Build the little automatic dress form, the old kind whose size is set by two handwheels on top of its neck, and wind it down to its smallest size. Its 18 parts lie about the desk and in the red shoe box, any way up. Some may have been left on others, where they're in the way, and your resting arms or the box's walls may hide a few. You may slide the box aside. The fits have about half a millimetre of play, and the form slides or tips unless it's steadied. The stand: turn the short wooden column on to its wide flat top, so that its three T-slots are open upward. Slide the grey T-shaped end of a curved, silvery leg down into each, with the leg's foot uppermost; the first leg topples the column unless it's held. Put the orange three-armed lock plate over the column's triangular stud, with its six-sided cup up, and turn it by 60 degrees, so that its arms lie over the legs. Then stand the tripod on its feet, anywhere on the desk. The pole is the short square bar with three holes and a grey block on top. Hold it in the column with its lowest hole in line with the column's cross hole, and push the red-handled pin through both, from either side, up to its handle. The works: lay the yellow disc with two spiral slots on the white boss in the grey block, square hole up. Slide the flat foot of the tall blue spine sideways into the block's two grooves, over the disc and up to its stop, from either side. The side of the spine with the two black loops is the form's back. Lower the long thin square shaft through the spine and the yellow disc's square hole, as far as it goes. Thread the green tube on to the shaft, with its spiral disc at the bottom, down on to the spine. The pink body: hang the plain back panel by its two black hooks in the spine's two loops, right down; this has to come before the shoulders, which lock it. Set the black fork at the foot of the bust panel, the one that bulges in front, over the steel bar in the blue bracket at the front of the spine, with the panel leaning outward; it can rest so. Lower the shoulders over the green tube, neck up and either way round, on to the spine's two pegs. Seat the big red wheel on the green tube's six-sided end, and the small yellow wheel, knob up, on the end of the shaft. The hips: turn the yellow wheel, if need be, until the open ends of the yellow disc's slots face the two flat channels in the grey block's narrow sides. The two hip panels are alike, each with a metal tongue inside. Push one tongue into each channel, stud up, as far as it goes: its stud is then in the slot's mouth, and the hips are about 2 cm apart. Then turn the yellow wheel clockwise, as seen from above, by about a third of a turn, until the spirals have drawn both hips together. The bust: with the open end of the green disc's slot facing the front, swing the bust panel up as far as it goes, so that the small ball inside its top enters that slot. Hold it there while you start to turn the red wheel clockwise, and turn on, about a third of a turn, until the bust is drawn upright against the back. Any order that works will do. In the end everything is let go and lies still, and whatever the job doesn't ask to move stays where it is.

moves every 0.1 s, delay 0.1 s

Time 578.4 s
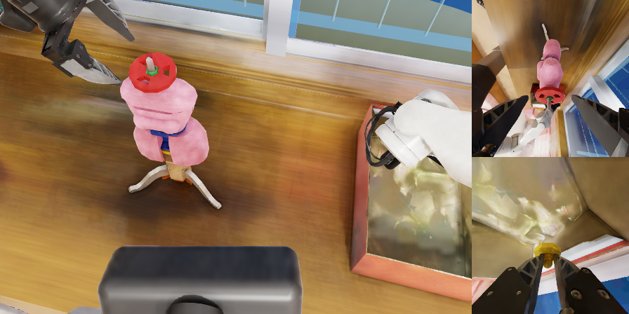C560 R594685365543580542443488581017e608604279 L459619358555584497506500600082e402556286

R491484510505497500490 L491502500500498498500
R491484510505497500490 L490503500500498498500
R491485509505497500490 L490503500500498498500
R490485509505497500490 L490503500500498498500
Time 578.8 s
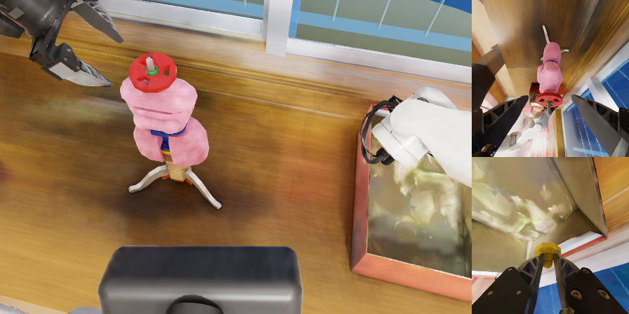C560 R590680367541578547440485578017e608603279 L455620358557582498503500600082e399558285

R489485509505496500490 L490503500501498498500e497499495
R488485509506496500490 L490504500501498498500e497499495
R489485509506496500490e499493501 L490504500500498498500
R489485508505496500490e499493502 L491503500500498497500
